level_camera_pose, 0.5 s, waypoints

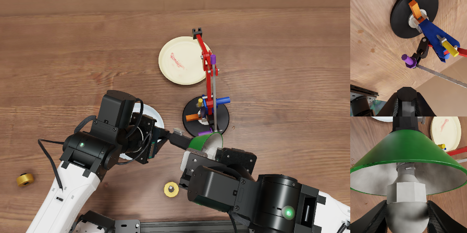R 85 636 121, -14 81 56, 25 -52 82, 36. L -37 701 193, 61 75 28, 22 -49 84, 15. Camera 917, -1 95 32, 100 1 0
R521659280486581556525448582036 L491675298561575528522451584015

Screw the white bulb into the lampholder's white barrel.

R519660281486582556526448581000 L491675298561575528522451584000
